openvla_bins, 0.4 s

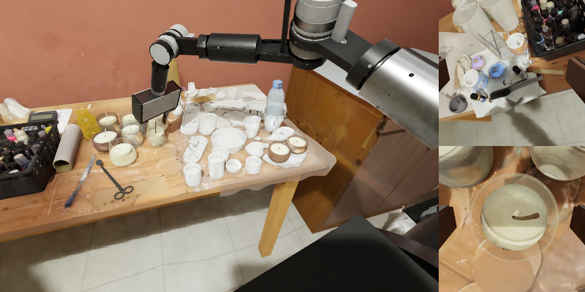R -228 -72 736, -31 53 79, 67 -47 57, 74. L -609 -25 183, -35 5 93, 91 24 33, 74. Base. Head -27 40. Camera 505, 0 -76 -64

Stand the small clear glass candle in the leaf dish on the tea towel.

128 143 141 128 128 128 255 128 128 128 128 128 128 255 128 128 128 128 128
